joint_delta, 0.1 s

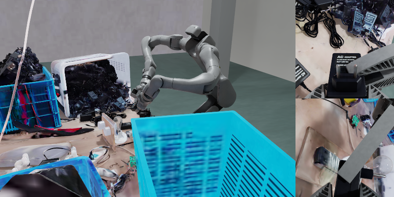R joints 44 -68 -135 -143 5 -25 -8, 449 34 156, 51 69 -51, 60 13 79, 35. L joints 4 61 48 -99 -67 63 -48, 452 70 156, -5 -79 -61, -68 -42 59, 55. Camera 976 1688 843, -32 -88 -34, -94 34 0

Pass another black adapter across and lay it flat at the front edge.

R500500500500500500500465 L501502499498499499501459
